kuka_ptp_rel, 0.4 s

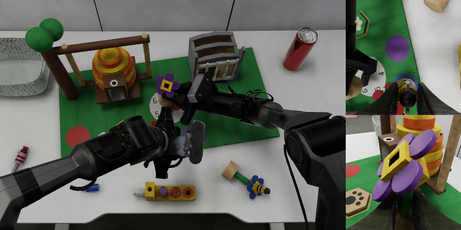R joints 19 127 -65 -64 -58 28, 407 12 124, 32 92 -22, 95 -33 1, 15. L joints -54 95 -70 9 45 37, 251 -7 176, 31 -27 -91, -94 6 -33, 17. Camera -1 -8 889, 41 1 -91, 2 -100 0

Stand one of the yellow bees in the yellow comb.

R: GRIP(0.0)
L: PTP_REL {A1 -3.98, A2 11.23, A3 -1.04, A4 -8.21, A5 -0.19, A6 -5.45}
L: GRIP(0.0)
